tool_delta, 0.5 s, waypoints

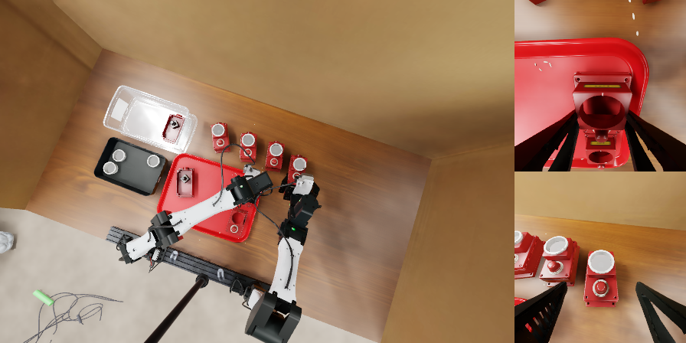R 160 836 63, 16 58 80, 98 0 -19, 92. L -48 900 12, 0 100 1, 95 0 -32, 56. Camera 944, 0 99 11, 100 0 0

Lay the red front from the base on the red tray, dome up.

R497503496499501501501 L495499510501497499489
